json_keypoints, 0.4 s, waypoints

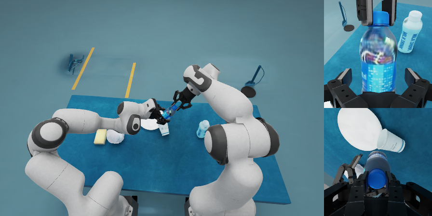R 536 -91 257, -21 58 -79, -65 -68 -33, 27. L 516 -32 187, 26 -75 -61, -95 -32 0, 85. Camera -84 -15 1134, 57 1 -82, 1 -100 -1
{"right": {"points": [560.4, -161.0, 351.1, 551.2, -75.3, 264.4, 520.4, -107.3, 248.8]}, "left": {"points": [484.6, 57.4, 260.7, 466.1, -49.4, 187.2, 565.1, -15.5, 187.6]}}

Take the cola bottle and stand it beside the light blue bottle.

{"right": {"points": [564.3, -195.6, 374.8, 555.0, -125.7, 276.3, 534.2, -149.0, 267.2]}, "left": {"points": [479.7, 100.9, 289.7, 452.8, -3.1, 214.7, 554.5, 22.9, 215.7]}}
